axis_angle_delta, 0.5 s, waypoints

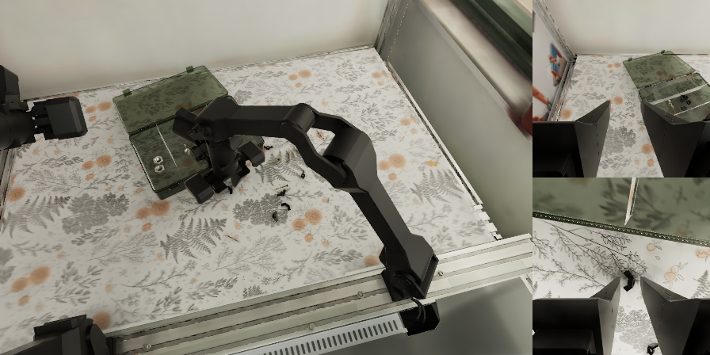R 309 2 15, 0 0 -100, 44 -90 0, 23. L 352 300 282, 74 -1 -67, -2 -100 -1, 35. Camera -119 7 716, 52 -12 -84, -23 -97 0

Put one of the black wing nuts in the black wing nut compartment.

right position: 0.0 0.0 -0.3; rotation: 0.71 -0.71 0.01 0.1; gripper: 2.3
left rotation: 0.28 0.95 0.10 0.1; gripper: 3.5
